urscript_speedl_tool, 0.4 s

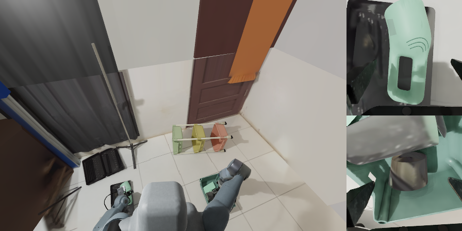R 435 1454 353, -3 93 -36, 100 0 -8, 101. L -429 1443 397, -20 87 46, 92 0 39, 101. Camera 1550, 1 72 70, 100 -1 0

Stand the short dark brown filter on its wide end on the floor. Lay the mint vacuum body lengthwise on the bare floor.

speedl(in_tool([0.002, -0.004, 0.087, 0.02, 0.02, 0.01]), a=5) # right
rq_move(0) # right
speedl(in_tool([0.000, -0.001, 0.086, -0.01, 0.00, 0.02]), a=5) # left
rq_move(0) # left
